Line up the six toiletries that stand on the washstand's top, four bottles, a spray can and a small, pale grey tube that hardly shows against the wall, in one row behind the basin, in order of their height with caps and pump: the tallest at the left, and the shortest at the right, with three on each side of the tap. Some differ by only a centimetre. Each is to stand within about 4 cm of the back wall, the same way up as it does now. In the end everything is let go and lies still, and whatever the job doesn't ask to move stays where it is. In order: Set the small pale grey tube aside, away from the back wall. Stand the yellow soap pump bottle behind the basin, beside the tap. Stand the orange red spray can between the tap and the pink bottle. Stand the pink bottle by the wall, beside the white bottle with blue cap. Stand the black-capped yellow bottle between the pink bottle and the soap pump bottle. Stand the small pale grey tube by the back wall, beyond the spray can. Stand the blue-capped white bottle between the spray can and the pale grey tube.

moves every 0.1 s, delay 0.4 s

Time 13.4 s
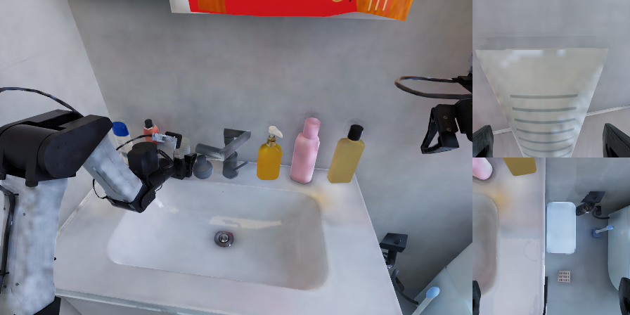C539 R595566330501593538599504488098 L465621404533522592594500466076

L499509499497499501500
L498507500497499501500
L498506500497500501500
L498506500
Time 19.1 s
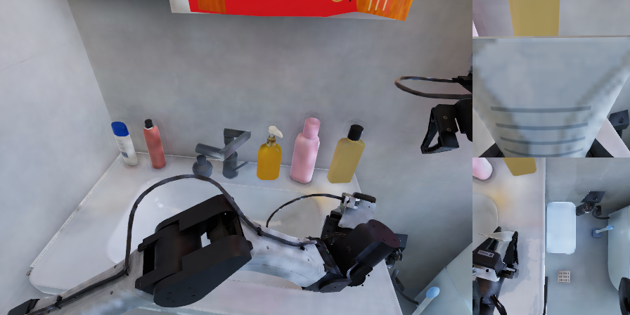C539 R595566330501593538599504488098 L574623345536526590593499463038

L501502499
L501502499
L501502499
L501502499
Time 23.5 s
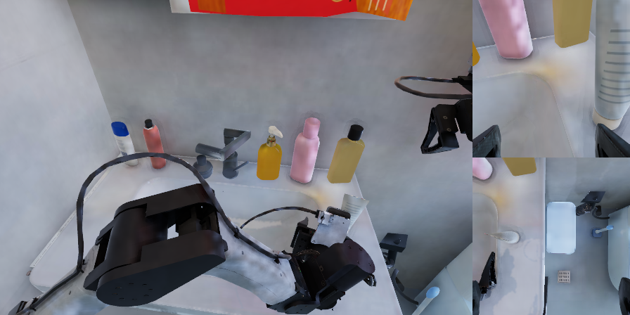C539 R595566330501593538599504488098 L554622339528527592595506469064

L472450552506485497500
L478457539505488498500
L487468521504493500500
L493476508503496500500
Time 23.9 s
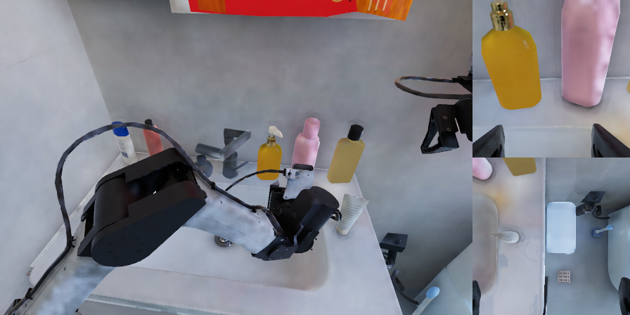C539 R595566330501593538599504488098 L539613364508523597600502491061

L497481502
L497482501
L497482501
L497482501
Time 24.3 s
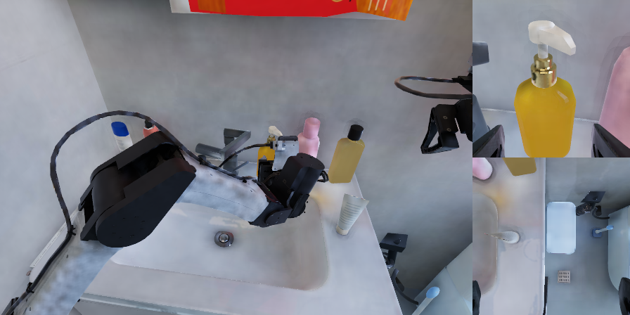C539 R595566330501593538599504488098 L532605377498519598600500502061

L498482501
L499483501
L500484501
L500489500
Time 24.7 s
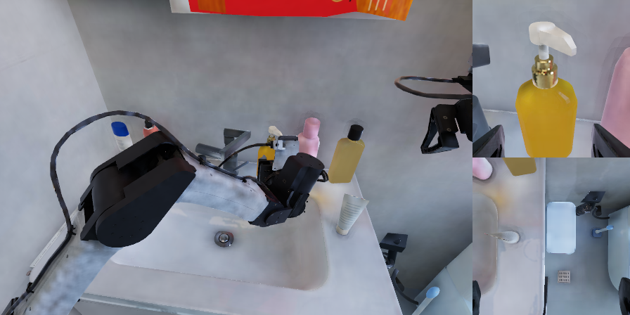C539 R595566330501593538599504488098 L532605377497519598600502503061

L500495500
hold
L500504500
L500504500
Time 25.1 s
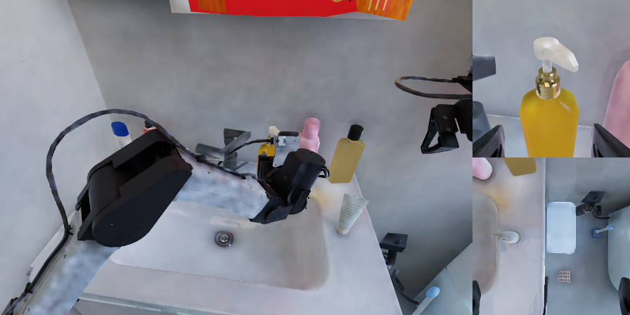C539 R595566330501593538599504488098 L531600377496517598600500504061

L500504500
L500504500
L500504500
L500503500
L500503500
L500503499
L501503499
L500503500
L500503500
L500503500
L500503500
L500506511
L500508522
L501511536
L500514548
L500516545
L502516534
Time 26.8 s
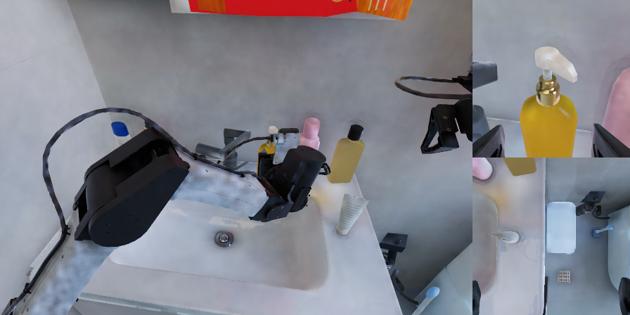C539 R595566330501593538599504488098 L531600377496517598600500504061

L506512519499502502500
L507509512499502502500
L507509506
L506510504
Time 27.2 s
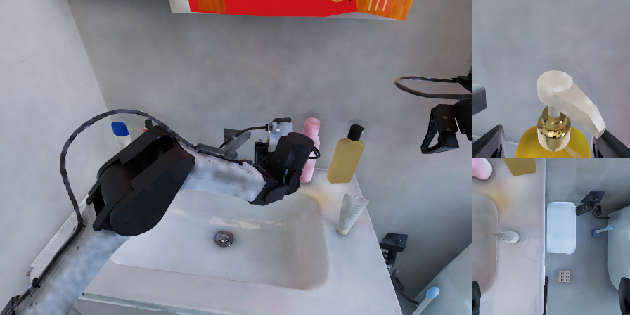C539 R595566330501593538599504488098 L529601391494517598600499506061

L505512502
L505513502
L504512502
L504512503
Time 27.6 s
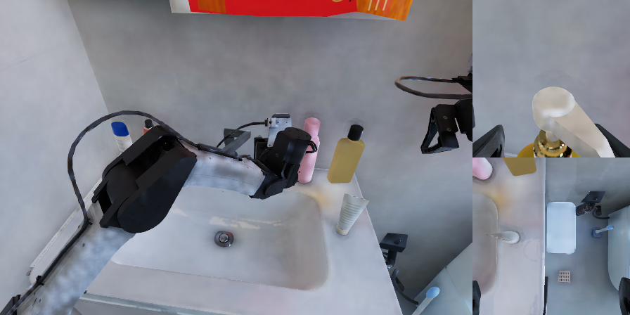C539 R595566330501593538599504488098 L530600394495516599600499505061

L503511502
L502507501
L502502500
L501498501
L500497501
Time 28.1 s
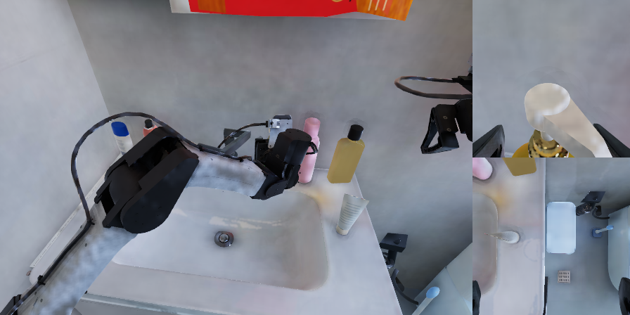C539 R595566330501593538599504488098 L531603395496517598600500504060

hold
hold
hold
L500501499500500500460
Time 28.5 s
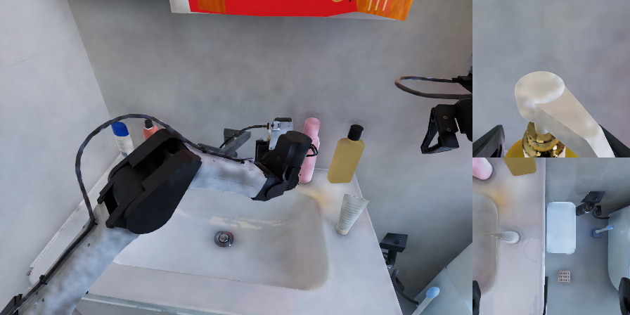C539 R595566330501593538599504488098 L531603395496518598600501504060

L500501499500500500460
L500501500500500500471
L500501500500500500488
L500501500500500500489
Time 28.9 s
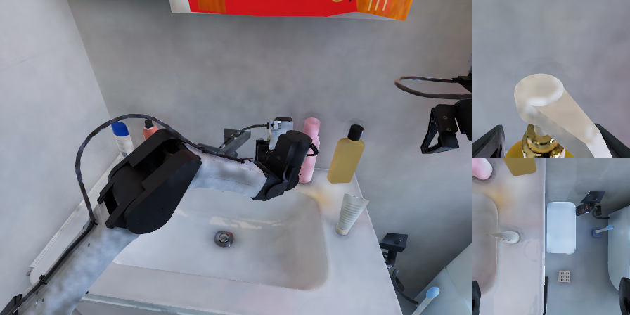C539 R595566330501593538599504488098 L531603395496517598600501504042

L500501500500500500489
L500479500503500496490
L501457500505499492490
L500450488505499492490
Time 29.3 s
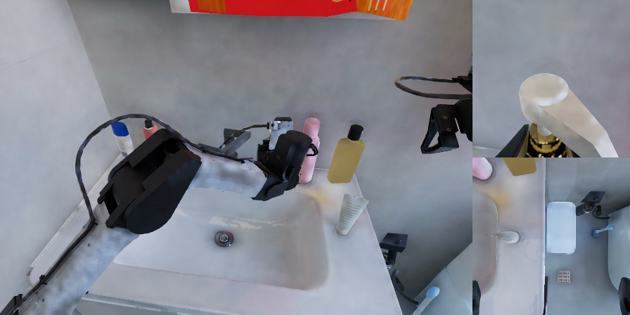C539 R595566330501593538599504488098 L531603395496517598600501504024

L498444478505499493490
L493445456504499493490
L490446437505498492490
L483449425506497490490
L478452424507496487490
L464456428507494486490
L455459433507492485490
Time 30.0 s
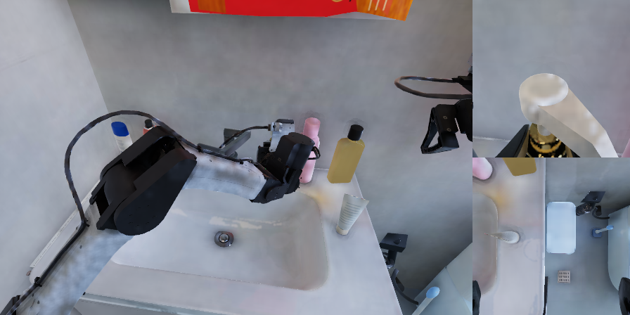C539 R595566330501593538599504488098 L531603388497520598600505502024

L444461440508492485490
L438463444508492486490
L429467454507492487490
L427469461507493486490
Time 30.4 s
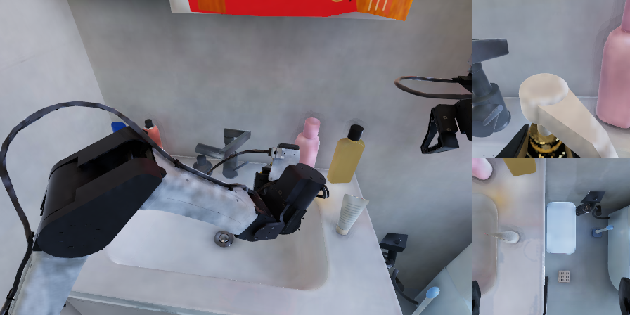C539 R595566330501593538599504488098 L527602361502522597600509496024

L422472475507495487490
L419475486507496488490
L423474505507499488490
L430472521507503488490
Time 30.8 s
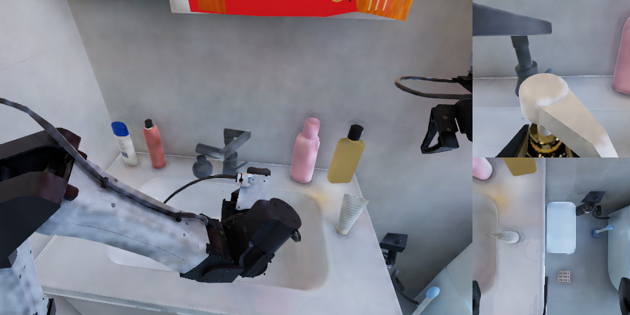C539 R595566330501593538599504488098 L509601342503522598600507495024

L446468536508507489490
L462466542509511490490
L482463547510516491490
L493462549511520492490
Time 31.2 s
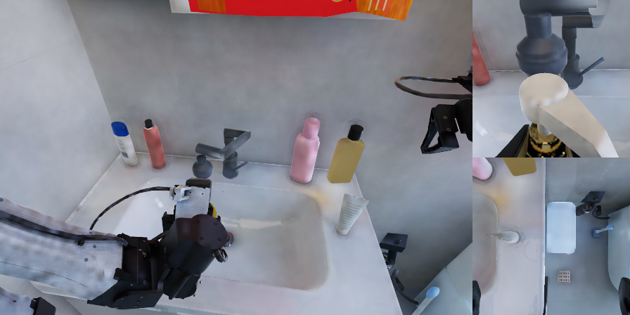C539 R595566330501593538599504488098 L483600338503521598600505496024

L505460555512523494490
L515458562513524495490
L532451569515525494490
L543443572518524492490
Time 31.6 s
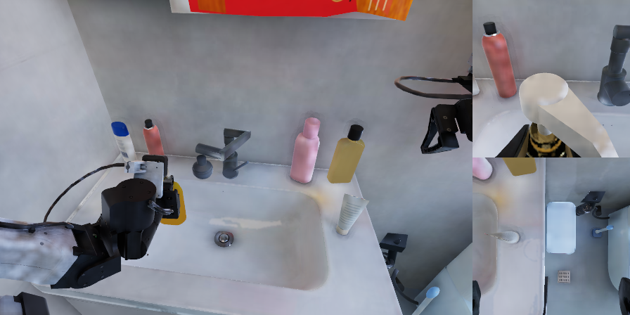C539 R595566330501593538599504488098 L464598353505521598600502495024

L550440568519521492490
L550442563518517492490
L547449559517513493490
L540457559515509493490
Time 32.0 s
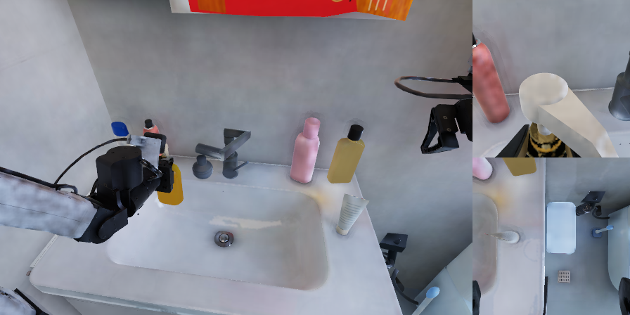C539 R595566330501593538599504488098 L462601373518526595598502480024

L529472549513505494490
L519483538511503495490
L509488522510501496490
L503486513510501496490
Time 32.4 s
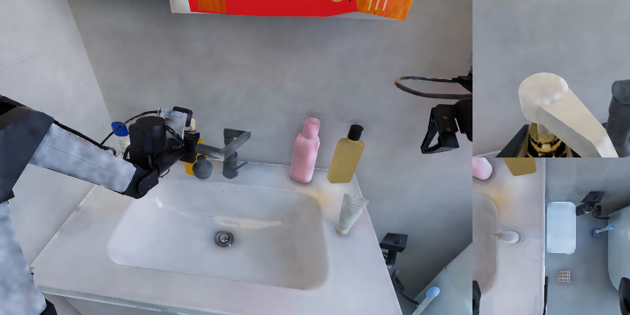C539 R595566330501593538599504488098 L478596394535520592594500465024

L500482507509500496490
L499491504506500497490
L499496502503500498490
L498502501501500500490
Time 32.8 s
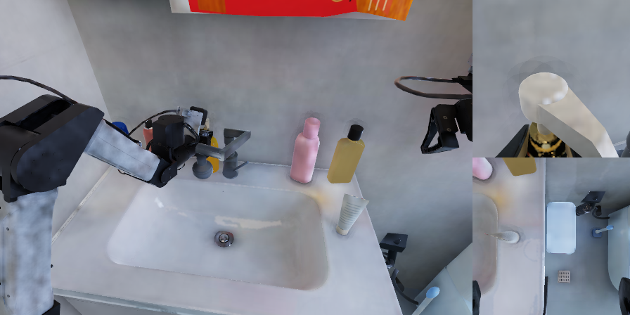C539 R595566330501593538599504488098 L484603404538521590592500462024

L498501501
L498501501
L498501501
L498501501
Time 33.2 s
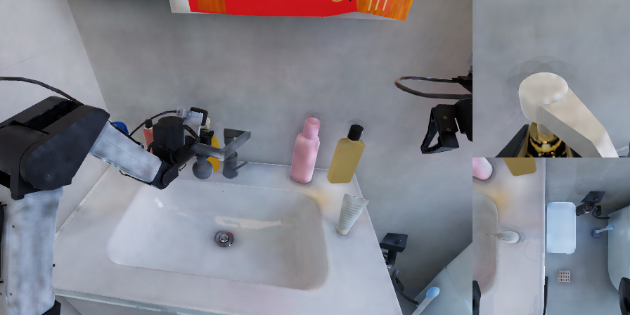C539 R595566330501593538599504488098 L484603405538518591592500461024

L498501501
L498501501
L498501501
L498501500
L498501500
L498501500
L498501500
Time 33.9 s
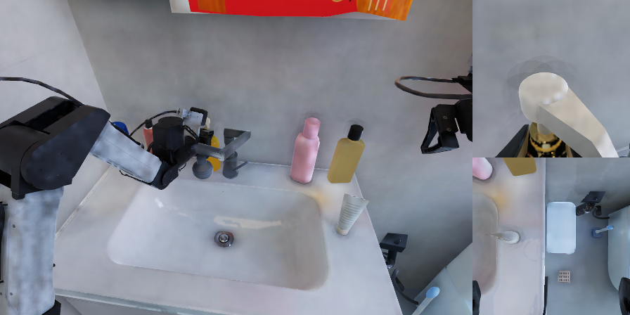C539 R595566330501593538599504488098 L484603405538517591592500461024

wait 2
L499501500500500500529
L499501500500500500529
L500500499499500500520
L502498499
L503497498
